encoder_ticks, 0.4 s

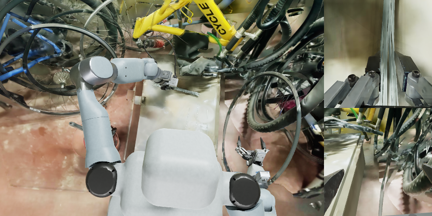R joints -146 70 60 133 36 16 -6, 252 -370 419, 95 0 -31, 0 -100 1, 101. L joints 141 73 -64 -79 -65 0 24, 539 4 281, 12 -45 -88, -96 17 -22, 18. Camera -25 38 1526, 33 2 -94, 8 -100 1
392,2842,2732,3563,2460,2227,1975,101,3654,2873,1317,1153,1311,2043,2319,18

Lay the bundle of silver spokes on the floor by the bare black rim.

392,2842,2732,3563,2460,2227,1975,101,3617,2855,1318,1116,1309,2050,2325,0
